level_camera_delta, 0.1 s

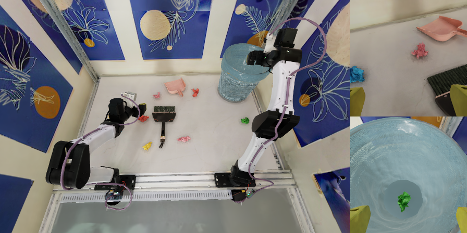R 419 511 629, 12 65 75, 99 -3 -13, 83. L -225 701 505, 28 44 86, 95 -1 -31, 83. Camera 846, -1 86 51, 100 1 0

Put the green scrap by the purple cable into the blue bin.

R498487464498488498501 L500500500500500500499
